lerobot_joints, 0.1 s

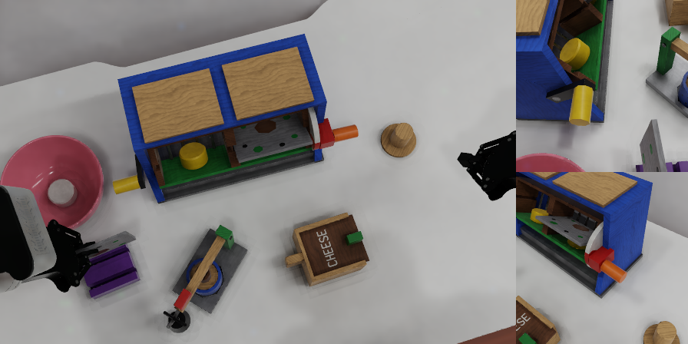R joints 22 42 21 104 21 7 -129, 340 -268 173, 51 43 -74, 65 -76 0, 0. L joints -78 -88 82 -53 96 68 -26, 387 237 110, 14 -49 -86, -99 -11 -11, 5. Camera 179 64 947, 28 -9 -96, -30 -95 0
{"right_j1.pos": 22.0, "right_j2.pos": 42.2, "right_j3.pos": 21.1, "right_j4.pos": 103.6, "right_j5.pos": 21.5, "right_j6.pos": 7.4, "right_j7.pos": -129.3, "right_grip.pos": 0, "left_j1.pos": -78.0, "left_j2.pos": -88.2, "left_j3.pos": 82.2, "left_j4.pos": -53.0, "left_j5.pos": 95.7, "left_j6.pos": 68.1, "left_j7.pos": -26.4, "left_grip.pos": 8}

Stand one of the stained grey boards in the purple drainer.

{"right_j1.pos": 22.0, "right_j2.pos": 42.2, "right_j3.pos": 21.1, "right_j4.pos": 103.6, "right_j5.pos": 21.5, "right_j6.pos": 7.4, "right_j7.pos": -129.3, "right_grip.pos": 0, "left_j1.pos": -75.6, "left_j2.pos": -89.6, "left_j3.pos": 82.3, "left_j4.pos": -49.4, "left_j5.pos": 95.8, "left_j6.pos": 67.8, "left_j7.pos": -27.9, "left_grip.pos": 0}
